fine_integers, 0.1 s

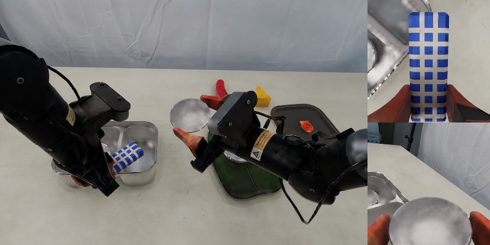R 330 -29 166, 66 74 -16, 75 -60 28, 77. L 222 124 141, 16 -17 -97, -72 -70 0, 33. Camera -7 -6 485, 71 -1 -70, 1 -100 2
33043,-2904,16591,-18249,-11591,-17618,7745,22239,12432,14093,27941,-11772,3189,3336

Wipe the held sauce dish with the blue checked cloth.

33140,-8609,13770,-19852,-10999,-15783,6500,19539,13616,11528,27958,-11654,3118,1986
